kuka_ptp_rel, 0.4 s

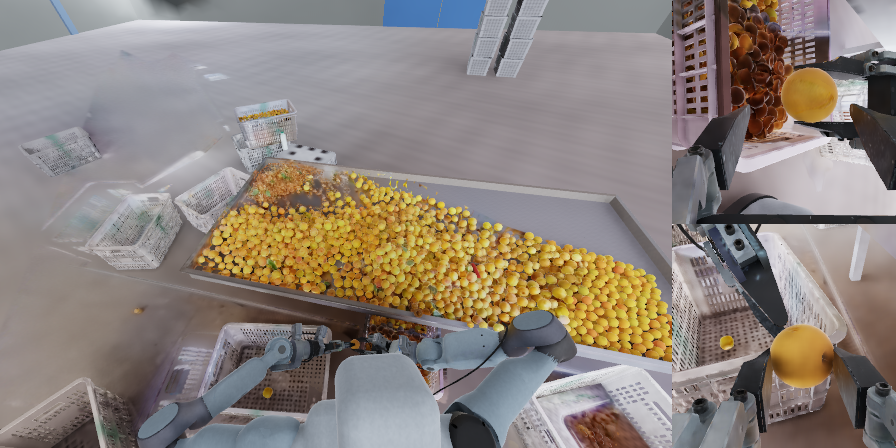R joints -138 -34 57 125 64 22 5, 338 -5 394, 32 85 -42, 94 -35 0, 38. L joints 37 -19 23 -124 -125 32 -8, 333 22 401, 19 -84 -50, -18 -53 83, 65. Camera -50 67 1504, 70 -2 -72, -6 -100 -2

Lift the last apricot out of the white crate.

R: PTP_REL {A1 17.12, A2 25.64, A3 -13.99, A4 5.14, A5 -9.17, A6 -8.96, A7 -11.84}
R: GRIP(30.9)
L: PTP_REL {A1 -1.83, A2 12.28, A3 2.81, A4 -1.93, A5 -5.54, A6 -0.27, A7 -0.55}
L: GRIP(66.4)
